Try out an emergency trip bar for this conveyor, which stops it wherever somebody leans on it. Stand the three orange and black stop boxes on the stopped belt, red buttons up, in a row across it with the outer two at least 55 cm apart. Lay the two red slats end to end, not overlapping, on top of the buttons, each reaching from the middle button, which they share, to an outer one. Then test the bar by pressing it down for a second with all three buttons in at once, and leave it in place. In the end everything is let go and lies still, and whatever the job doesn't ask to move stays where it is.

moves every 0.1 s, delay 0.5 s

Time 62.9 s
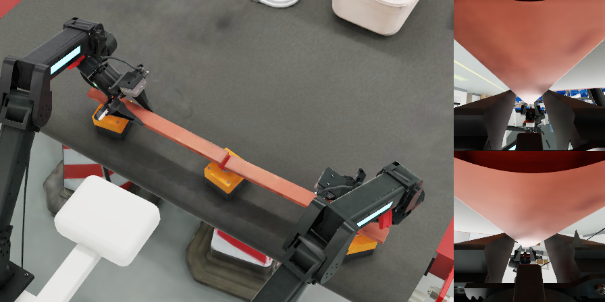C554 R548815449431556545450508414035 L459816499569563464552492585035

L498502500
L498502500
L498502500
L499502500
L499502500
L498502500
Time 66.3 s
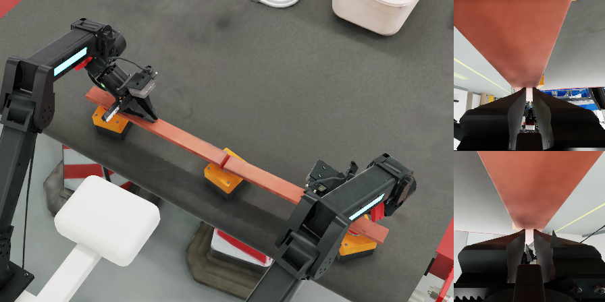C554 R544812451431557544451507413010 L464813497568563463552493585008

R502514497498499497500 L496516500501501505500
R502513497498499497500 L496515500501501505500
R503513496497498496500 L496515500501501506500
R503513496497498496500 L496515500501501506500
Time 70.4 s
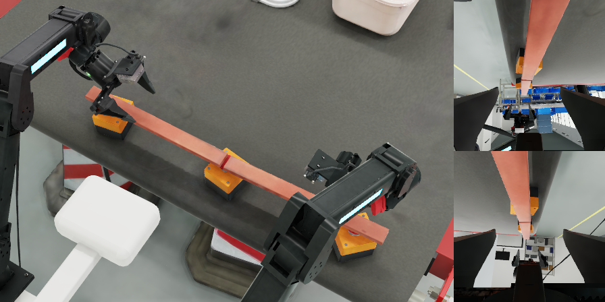C554 R543794445435560546447507416083 L460795493571565473542492590083

hold
hold
hold
hold
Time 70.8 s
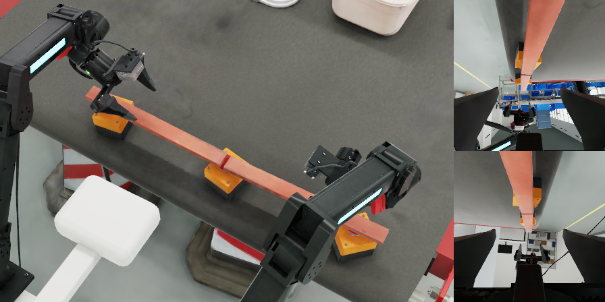C554 R542792445434557548446508416083 L460794492572563472542493591083

hold
hold
hold
hold
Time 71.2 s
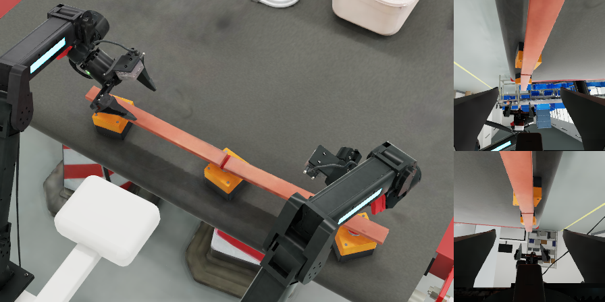C554 R542792445434557549446508417083 L460794493572563472542493591083

hold
hold
hold
hold
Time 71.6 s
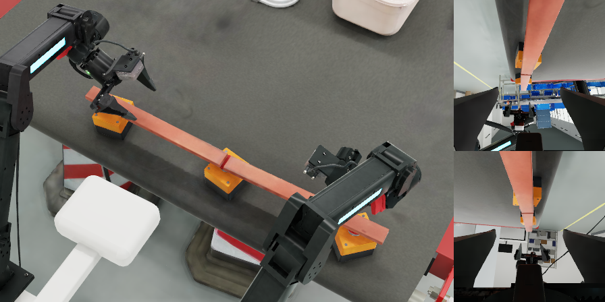C554 R542792445434557549445508417083 L460794493572563472542493591083

done
